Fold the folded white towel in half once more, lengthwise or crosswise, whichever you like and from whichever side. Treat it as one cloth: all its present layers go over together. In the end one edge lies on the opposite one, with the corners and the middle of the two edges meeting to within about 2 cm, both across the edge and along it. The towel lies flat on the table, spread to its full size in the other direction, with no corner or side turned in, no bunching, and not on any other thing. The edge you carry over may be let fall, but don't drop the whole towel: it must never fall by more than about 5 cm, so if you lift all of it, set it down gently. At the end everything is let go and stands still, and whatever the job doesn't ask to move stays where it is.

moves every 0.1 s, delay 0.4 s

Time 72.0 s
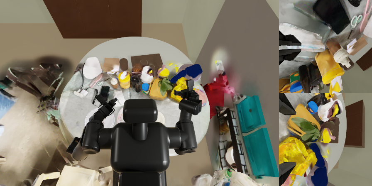C561 R578770410477559577597504525107e564765299 L443815409530557576571433523009e402757288

L495508498500499497492
L496506499
L497503500
hold
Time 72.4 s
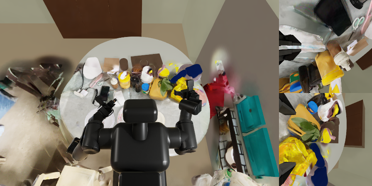C561 R578770410477559577597504525107e564765299 L441818408532555577568430522009e402757288

hold
L499501500500499500522
L500500500500499500522
L500501500500500500517
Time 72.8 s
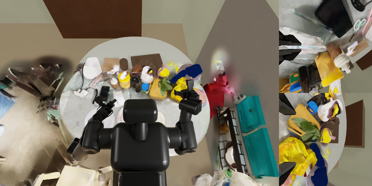C561 R578770410477559577597504525107e564765299 L441819408532555577567429523009e403757288

L499500500
hold
hold
hold
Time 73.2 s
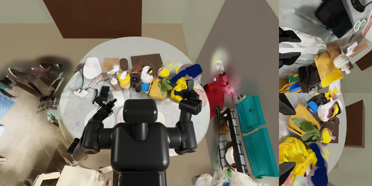C561 R578770410477559577597504525107e564765299 L441820408532555577566429523029e403757288

L496490490500500500510
L492480481500500500510
L491475479500500500516
L492473481499500500511
